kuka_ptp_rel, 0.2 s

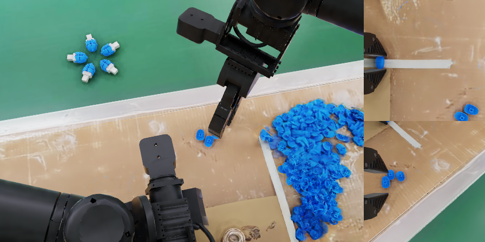R joints -82 -29 86 -76 -91 83 14, 406 -95 37, -29 25 -92, 69 -61 -38, 36. L joints -85 32 -117 -136 155 -22 74, 239 20 15, 0 0 -100, 1 -100 0, 23. Camera 151 31 768, 35 -7 -93, -19 -98 0

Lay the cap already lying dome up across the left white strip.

R: PTP_REL {A1 0.02, A2 0.05, A3 0.09, A4 0.04, A5 0.02, A6 -0.07, A7 0.08}
R: GRIP(37.1)
L: PTP_REL {A1 -0.05, A2 0.17, A3 -0.02, A4 0.00, A5 0.00, A6 0.08, A7 -0.42}
L: GRIP(36.0)
